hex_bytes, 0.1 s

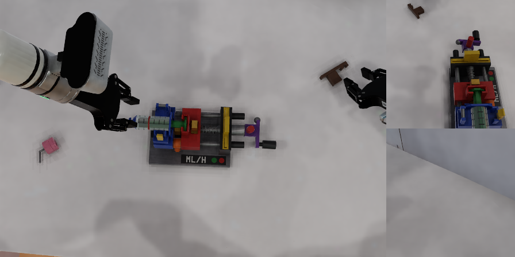R 304 849 311, -35 71 61, 86 -2 52, 32. L -105 777 229, 51 86 -3, -6 0 -100, 33. Camera 917, 0 97 25, 100 0 0

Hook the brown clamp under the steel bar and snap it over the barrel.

7B680F8B27F97FD7F5860800800800800800800796
